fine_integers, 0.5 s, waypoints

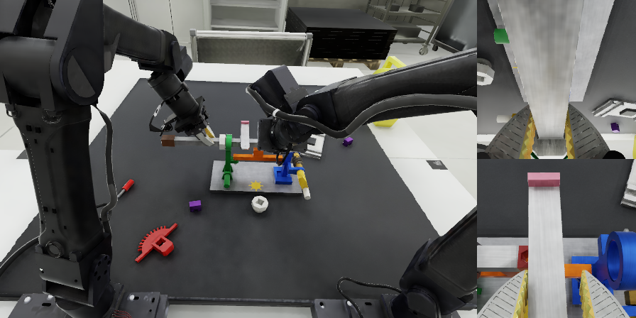R 336 -51 161, 71 4 -70, 3 -100 -2, 28. L 361 107 138, 0 -54 -84, 100 1 0, 16. Camera -155 38 522, 76 -1 -65, 2 -100 4
33576,-5149,16100,-28687,-299,-12026,2826,36133,10728,13765,18912,19071,-5540,1589

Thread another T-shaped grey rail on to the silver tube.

35075,-4440,15672,-28495,-79,-11864,2686,36227,11060,13863,18894,19039,-5533,0
